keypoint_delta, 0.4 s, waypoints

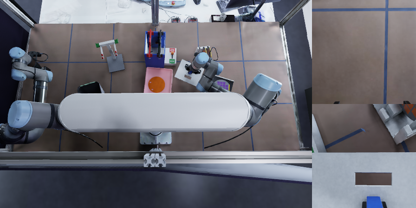R 267 1463 584, -9 99 7, 91 11 -39, 23. L -878 1375 535, -3 100 -7, 100 3 1, 88. Camera 1607, -1 98 21, 100 1 0

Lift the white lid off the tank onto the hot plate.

R510574493542507472501498491
